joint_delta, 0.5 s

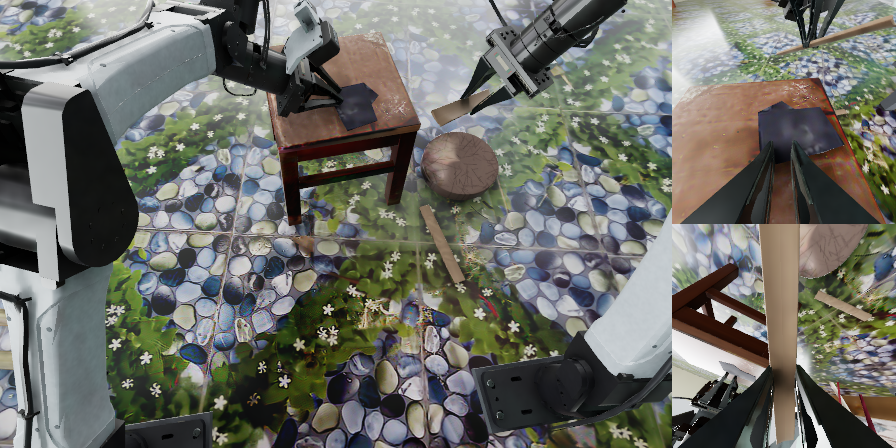R joints -5 122 109 -78 -27 53, 417 -255 280, 4 45 -89, -85 -46 -27, 24. L joints -22 139 118 -36 53 51, 474 -43 264, 0 -86 -51, -100 -1 0, 20. Camera 67 18 677, 40 -7 -92, -14 -99 2

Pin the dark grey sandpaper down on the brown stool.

R491519409627646385476 L499513494488482497501
